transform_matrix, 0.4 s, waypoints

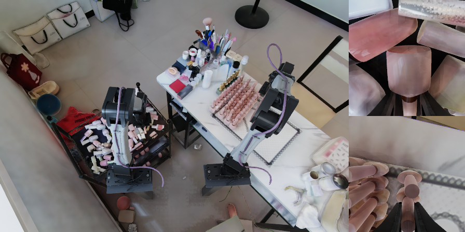R 348 -485 206, 25 -22 -94, -65 -76 1, 11. L 313 182 18, 2 0 -100, 15 -99 0, 24. Camera -176 21 1067, 46 -2 -89, -6 -100 -1
right matrix: 0.720 -0.646 0.254 0.348 -0.605 -0.764 -0.225 -0.485 0.339 0.008 -0.941 0.206; gripper: 0.011
left matrix: 0.989 0.147 0.025 0.313 0.147 -0.989 0.001 0.182 0.025 0.003 -1.000 0.018; gripper: 0.024

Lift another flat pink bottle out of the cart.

right matrix: 0.720 -0.645 0.254 0.348 -0.605 -0.764 -0.224 -0.484 0.339 0.007 -0.941 0.206; gripper: 0.000
left matrix: 0.989 0.148 0.012 0.309 0.148 -0.989 0.002 0.179 0.012 -0.001 -1.000 0.014; gripper: 0.025
